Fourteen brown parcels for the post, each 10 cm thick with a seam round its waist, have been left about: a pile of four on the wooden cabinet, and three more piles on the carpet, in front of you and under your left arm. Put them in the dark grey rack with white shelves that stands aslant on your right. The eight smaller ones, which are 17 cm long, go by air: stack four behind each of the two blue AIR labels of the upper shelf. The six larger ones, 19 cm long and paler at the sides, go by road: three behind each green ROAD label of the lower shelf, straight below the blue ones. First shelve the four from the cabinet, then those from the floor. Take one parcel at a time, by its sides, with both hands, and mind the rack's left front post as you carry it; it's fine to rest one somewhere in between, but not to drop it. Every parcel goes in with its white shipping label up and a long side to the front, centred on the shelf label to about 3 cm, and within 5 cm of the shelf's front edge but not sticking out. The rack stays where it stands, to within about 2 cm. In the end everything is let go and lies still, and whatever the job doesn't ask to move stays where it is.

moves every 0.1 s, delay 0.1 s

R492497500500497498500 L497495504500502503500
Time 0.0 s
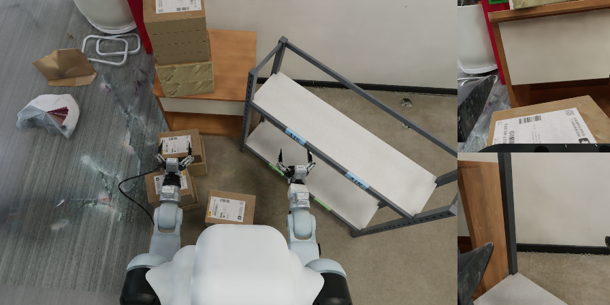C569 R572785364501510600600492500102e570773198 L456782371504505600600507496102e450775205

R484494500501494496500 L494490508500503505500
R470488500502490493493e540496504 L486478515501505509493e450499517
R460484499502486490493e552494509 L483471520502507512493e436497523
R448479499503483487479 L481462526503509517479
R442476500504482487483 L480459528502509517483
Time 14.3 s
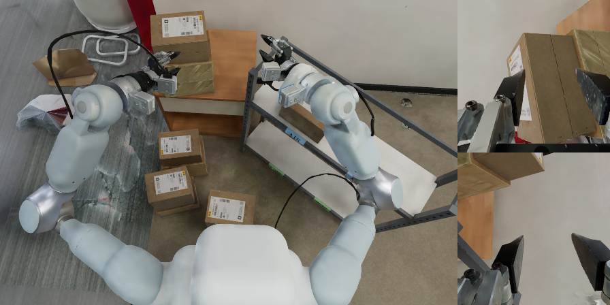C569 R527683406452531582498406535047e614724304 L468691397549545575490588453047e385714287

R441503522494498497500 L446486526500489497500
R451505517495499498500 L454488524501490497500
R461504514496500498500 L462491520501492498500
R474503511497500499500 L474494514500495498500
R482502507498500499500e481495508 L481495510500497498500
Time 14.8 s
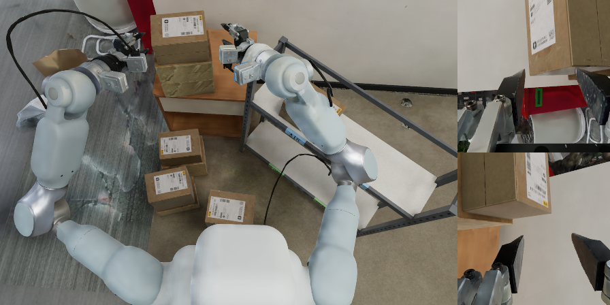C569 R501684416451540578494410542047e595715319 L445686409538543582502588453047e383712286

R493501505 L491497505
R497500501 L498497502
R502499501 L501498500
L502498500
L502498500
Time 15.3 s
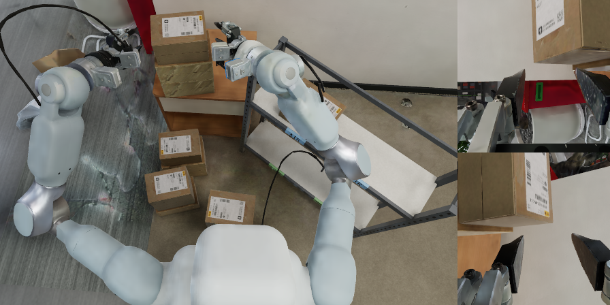C569 R497685417451541577493410544047e591714320 L441685411536543583505588452047e383712286

L502499500
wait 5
R499506505 L500506504
R498513510 L499512509
R497525516 L496526517
R495532521 L495533522
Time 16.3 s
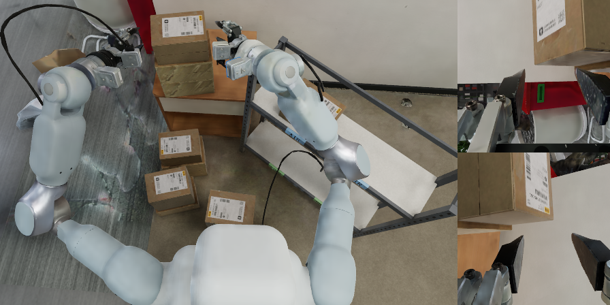C569 R497687420452541578493410543047e590715320 L442687414537542583504589454047e384713286

R494535522 L496536523
R493533520 L498534522
R491527516 L500528518
R490523512 L503524514
R488515507 L506515510
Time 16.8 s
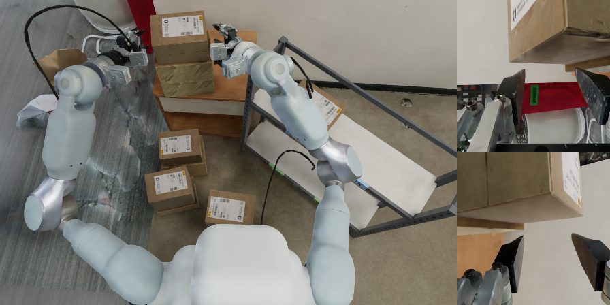C569 R495701430452541578493410543047e587721320 L442701424537542583504588453047e386717288

R488511504e497496502 L508512507
R486505501e498493502 L509506505
R488502500 L509505503
R488501498 L509502502
R488500497 L511501501
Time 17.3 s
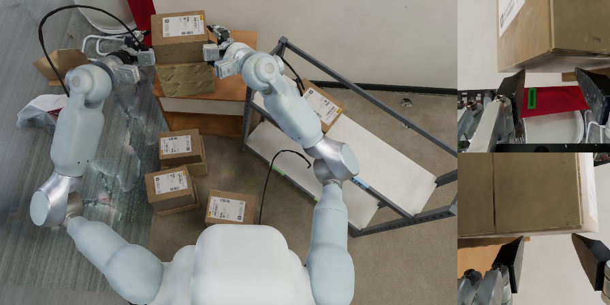C569 R490704432452541578493410544047e585720321 L446704427536542583505588453047e389718291

R489494496 L510495500
R490488495 L509489498
R490481495e500483504 L508482499
R489477495e500480505 L507479499
R491484495 L508486499
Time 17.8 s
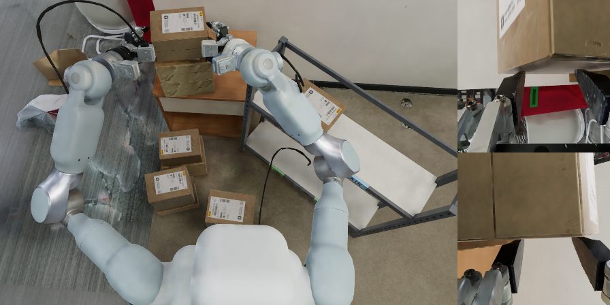C569 R490700432453542578494411544047e584716322 L446700427535543583505588453047e390717293

R491495495 L508496499
R490501494 L508502499
R490500494 L508502499
R490500494 L507501499
R490500494 L507501499
R489500494 L507501499
R489500494 L506501499
R489500494 L506501499
R489499494 L506501499
R489499494 L506501499
R489499494 L506501499
R489499493 L506501499
R489499494 L506501499
R495495489500497501500 L512497497
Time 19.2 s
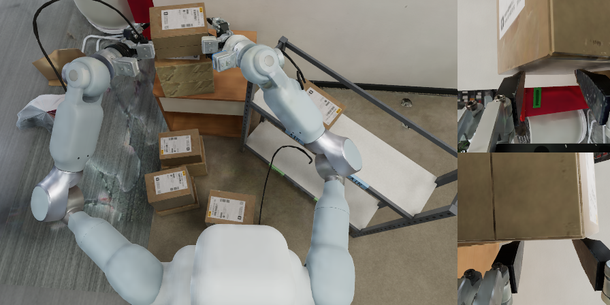C569 R490697433454542578494410544047e585713322 L447697427535543583505588453047e390716295

R501491485500497502500 L517493494500503500500
R513483477500496504500 L529484488501507500500
R521479471500495505500 L536479484500510500500
R530472465501495506500 L546473481501512500500
R534470459501495507500 L549471479501512500500
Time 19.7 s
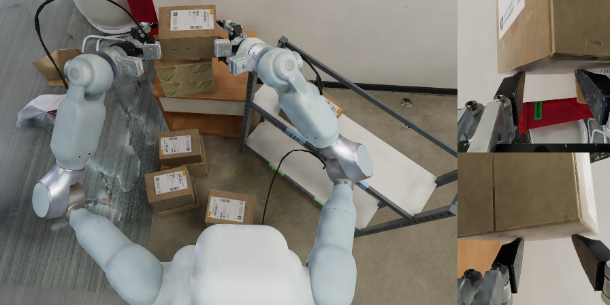C569 R500692424449540576497411545047e594715318 L456692422542544579501587452047e392714297

R537471456502496507500 L553472476501512500500
R537474456502496507500 L555474475501513500500
R538479455502497506500 L557480474501513500500
R540482455502498506500 L558484474501514500500
R540489454502499505500 L560490472500514500500
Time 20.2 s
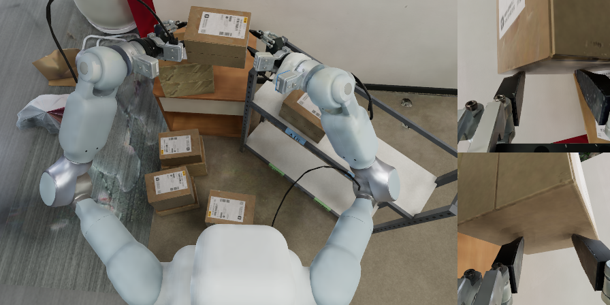C569 R523680404442532575507410544047e614721305 L481680411557543570492588453047e398710305

R541493454502501504500 L561494472500514500500
R542498454502502504500e529520460 L563499471500513501500
R542501455502503503500e527521455 L564502470501513501500
R544506458501505502500 L566506471501513501500
R546508460501506502500 L568509472500513501500e520497516
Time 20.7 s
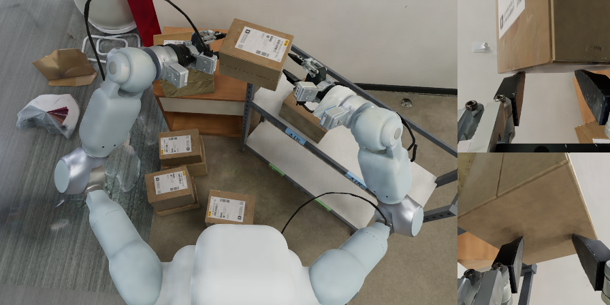C569 R548678383445526579516410541047e630730284 L508678399570543557482588456047e407709312

R544512467501507501500 L566513476500512501500e521498515
R542514473501508499500 L562514479500511501500
R540521479500509499500 L560521483500510501500
R539526483500510499500 L559526487500509501500
R537534488499510498500 L557535491500508501500
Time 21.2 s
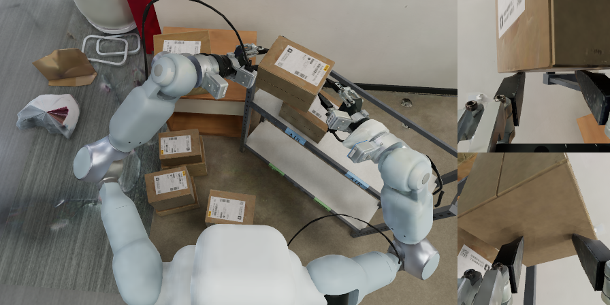C569 R573685369459525588523410537047e638738258 L537685392577543547475588460047e418710319

R535538491499509498500 L555539494500508501500
R527536494498508498500 L547539496500507501500
R521531496498506498500e490518473 L539534496500505501500
R513522497499504499500 L530524495499504501500
R509517498500503499500 L524518494499504501500
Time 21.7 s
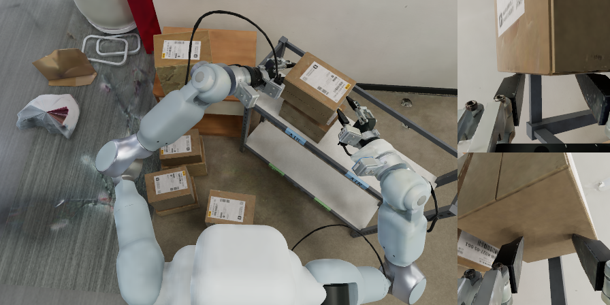C569 R591702366475529593526410535047e632750242 L558702393580544541470588463047e429716323

R501512498 L516514493500504500500
R496512498 L510514492500503500500
R494510499 L507512491
R494508499 L506510491
R494505498 L506506491
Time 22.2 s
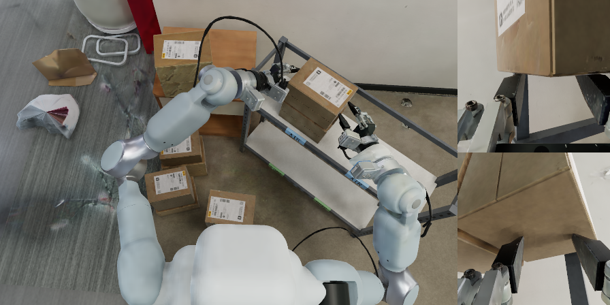C569 R594708366478529593527410534047e629754237 L561708393580545540469588463047e431719323

R495503497 L505504492
R499501494 L501503495
R503501492 L497503498
R506501491 L492503503
R509501492 L488503509
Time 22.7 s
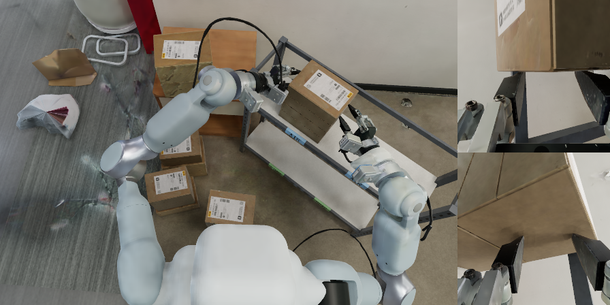C569 R595709363477528593526410534047e627756235 L562709392581544538468588465047e431719323

R507500495 L488503510
R504501499 L491502508
R502501500 L494502506
L494502506
L494502506
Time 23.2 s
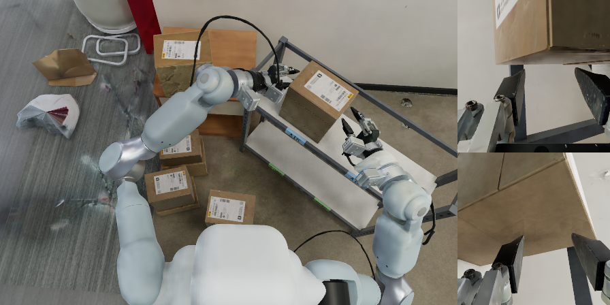C569 R596709362477528593526410534047e626757233 L560709393581544537468588465047e430719322

R501502500 L495501504
L497500502
L499500502
hold
hold
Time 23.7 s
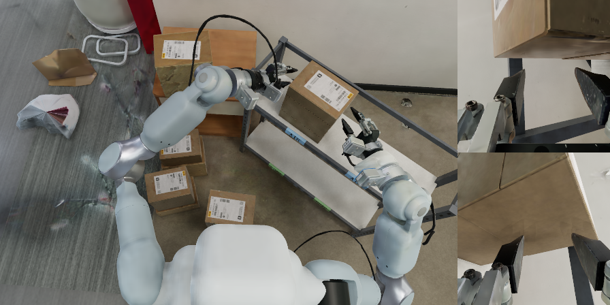C569 R596709362477528593526410534047e626757233 L559710394581545538468588464047e429719322

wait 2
R500490498502499501500 L495498496
R500481496503498501500 L490495493499500499500
R499465493507496501500 L481490487497500498500
R498454490510494501500 L475488482497499498500
R492446490513492501500 L467483478497499497500
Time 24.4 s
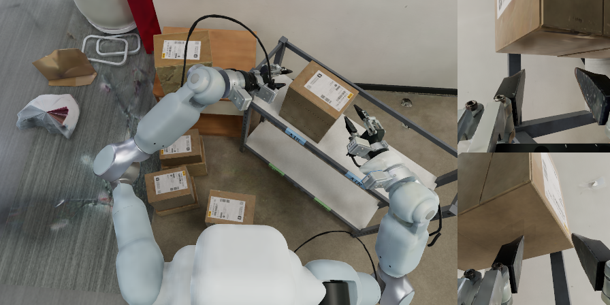C569 R595699359472522593526408529047e626757236 L553707391581545537470587461047e424720320

R486442492515491502500e505494516 L463482473496500497500
R477450496515491502500e503496514 L461483478496499497500
R472462499514491501500 L463486482497498497500
R458477504513490500500 L460490488497497498500
R450485508512490500500 L456492492496497498500
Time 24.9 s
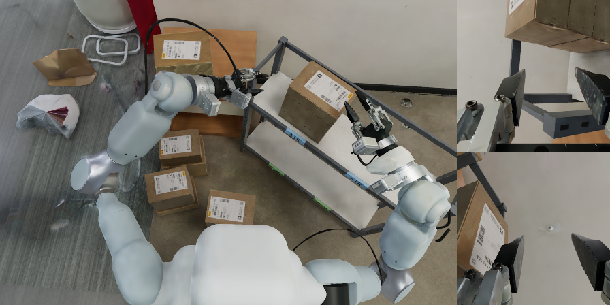C569 R584675357457497590524403509047e627756244 L533700381582543536476585454047e410721311

R439498511509490499500 L453496499496496497500e477506478
R436505514508491498500 L451499504496496498500e478507477
R434514515506492496500 L452503507496495498500
R435518516505493496500 L451504513497494498500
R436522516502495496500 L451509514497494498500
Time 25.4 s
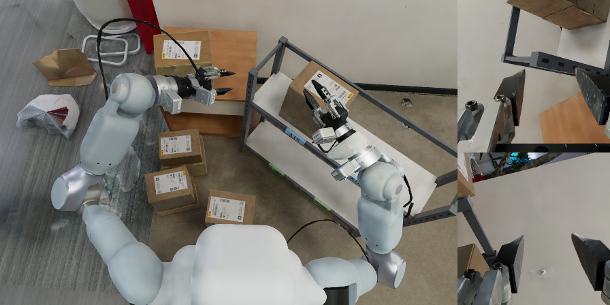C569 R556676366445486582520402496047e624757253 L508699383581543539483582446047e398722300

R438525517500497496500e494497527 L450509515496493498500
R440526518499499495500e491497531 L450511516496493499500
R441529519498500495500 L450511516497493499500
R444529521496501495500 L448513516497493499500
R446532524494503494500 L446513516497492499500
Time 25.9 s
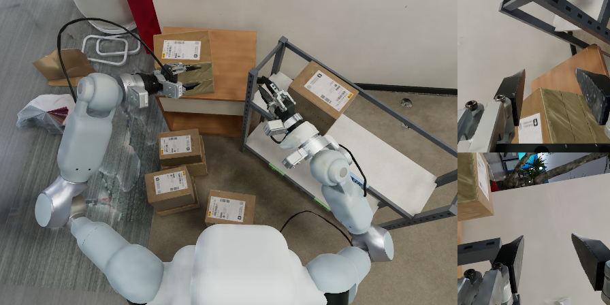C569 R527690377444491582511401497047e618758269 L483704391577544546491579440047e389722290

R452533531493506493500 L444514516496491499500
R455535535492507493500 L443515515497492499500
R465534540492509494500 L444515513497492499500
R472533542491509494500e456499534 L446515511496492499500
R481528537492508494500e459500526 L456512508497493499500
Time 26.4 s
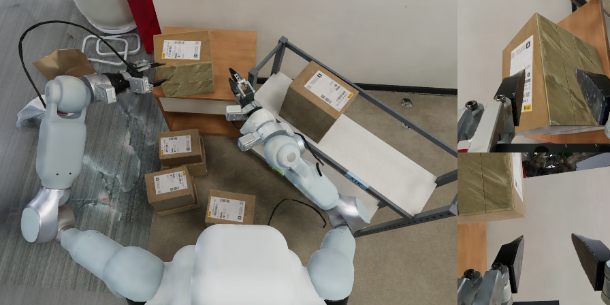C569 R506706396456508589500400509047e602756290 L455711399571546554501576435047e383721281

R486523532493508496500 L464510506498494499500
R492517524495506497500 L476507504499497500500
R493511516496503498500 L482504503499498500500
R498505508e487503502 L491502501
R499501502e491505499 L496500500
